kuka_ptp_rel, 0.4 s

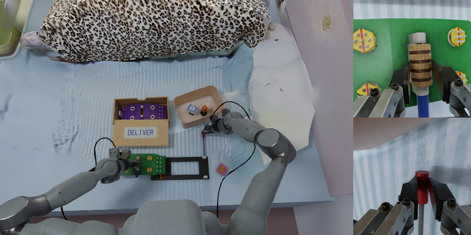R joints 25 57 -112 63 146 -33 -8, 561 -190 28, 10 42 -90, -2 -91 -42, 17. L joints 6 -18 60 -120 -123 23 -39, 365 196 110, 25 -27 -93, -2 -96 28, 26. Camera 55 -22 1418, 40 -1 -91, -3 -100 -1

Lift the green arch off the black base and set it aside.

R: GRIP(0.0)
L: PTP_REL {A1 -0.28, A2 5.49, A3 -0.10, A4 2.58, A5 2.93, A6 4.40, A7 7.44}
L: GRIP(0.0)
